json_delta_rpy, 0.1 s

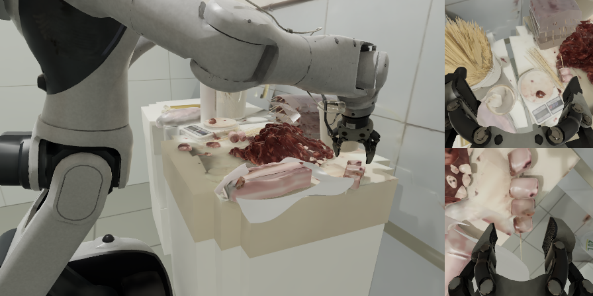R 583 -326 83, 35 22 -91, 62 -78 5, 70. L 461 350 330, 78 -20 -59, -27 -96 -2, 121. Camera 14 -831 355, 35 87 -34, 93 -37 0

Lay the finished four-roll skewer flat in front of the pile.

{"right": {"position": {"x": 0.5, "y": -1.8, "z": -0.7}, "grip": 0.59}}
